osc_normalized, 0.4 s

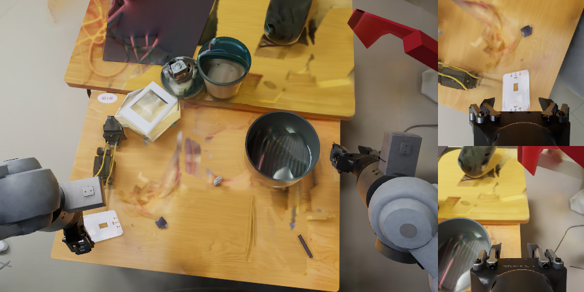R 539 -273 122, 58 -6 -82, -10 -100 0, 49. L 394 252 60, -1 0 -100, -97 -23 1, 82. Camera 299 0 850, 32 -2 -95, 0 -100 2

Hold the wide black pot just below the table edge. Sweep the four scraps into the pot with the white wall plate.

[-0.108, 0.320, -0.069, 0.010, 0.015, -0.021, 0.07, -0.003, 0.000, -0.177, -0.002, -0.001, -0.009, -0.51]
